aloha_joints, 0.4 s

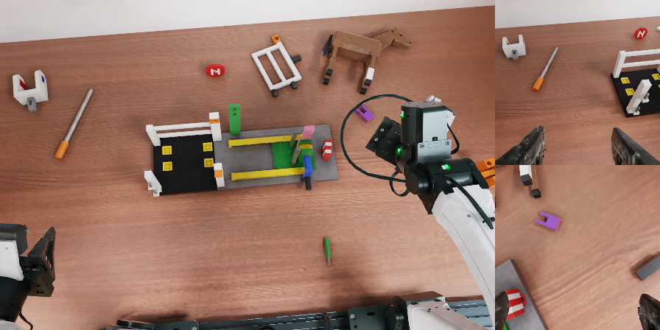R joints 2 74 51 -32 14 33, 335 -273 169, 57 -22 -79, -52 -84 -13, 83. L joints 77 60 52 -72 63 79, 186 379 256, 89 -13 -45, -14 -99 0, 40. Camera 49 61 910, 33 -4 -94, -8 -100 1
[1.338, 1.053, 0.913, -1.249, 1.108, 1.376, 0.42, 0.034, 1.293, 0.890, -0.555, 0.244, 0.571, 0.86]

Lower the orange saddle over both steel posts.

[1.338, 1.053, 0.913, -1.249, 1.108, 1.376, 0.41, -0.139, 1.394, 1.045, -0.717, 0.179, 0.613, 0.87]
